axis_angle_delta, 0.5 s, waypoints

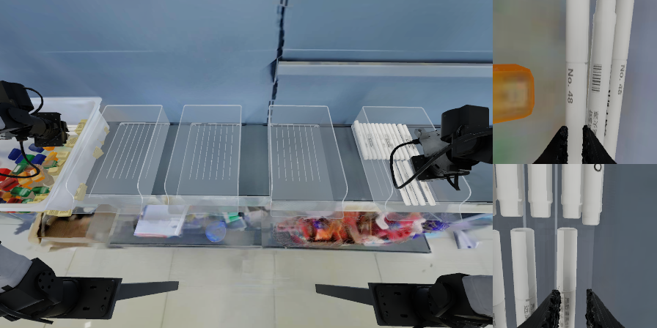R 319 -514 32, 23 -35 -91, 0 -93 36, 20. L 460 613 21, 48 29 -83, 86 6 51, 12. Camera 46 -13 560, 49 2 -87, 2 -100 -1

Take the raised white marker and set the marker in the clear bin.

right position: -0.4 4.2 11.8; rotation: 0.98 -0.17 0.07 1.4; gripper: 2.1
left position: -4.5 -3.5 12.0; rotation: -0.21 -0.12 -0.97 3.7; gripper: 0.4
